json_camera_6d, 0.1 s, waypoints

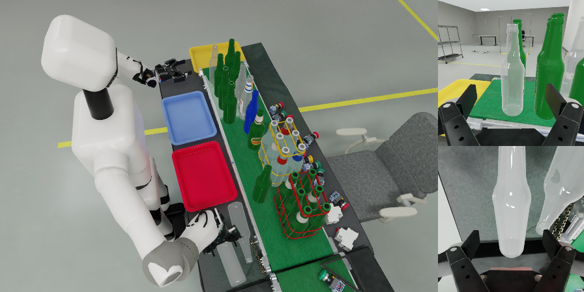R 23 398 1079, 24 74 63, 92 -38 9, 88. L -156 -407 1440, 91 -34 23, 41 77 -49, 88. Camera 1215, 0 -55 -84
{"right": {"position": [0.023, 0.398, 1.079], "rotation": [-0.302, -0.562, 0.770, 0.923, -0.375, 0.088], "gripper": 0.088}, "left": {"position": [-0.156, -0.407, 1.440], "rotation": [0.009, -0.544, -0.839, 0.415, 0.766, -0.492], "gripper": 0.088}}

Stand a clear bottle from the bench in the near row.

{"right": {"position": [0.024, 0.405, 1.092], "rotation": [-0.305, -0.562, 0.769, 0.921, -0.379, 0.088], "gripper": 0.088}, "left": {"position": [-0.156, -0.407, 1.441], "rotation": [0.011, -0.549, -0.836, 0.403, 0.767, -0.499], "gripper": 0.088}}
